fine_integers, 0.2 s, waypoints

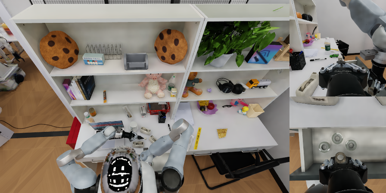R 202 -109 -51, 0 0 -100, 0 -100 0, 40. L 384 -88 159, -12 -96 -26, -99 13 0, 3. Camera -108 -64 1288, 65 -4 -75, -4 -100 2
20186,-10940,-5107,-31412,-22,18,4030,38354,-8781,15935,12981,-14704,9885,275

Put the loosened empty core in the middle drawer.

20251,-10909,-7028,-31419,-15,14,0,38375,-8770,15928,12997,-14694,9883,0
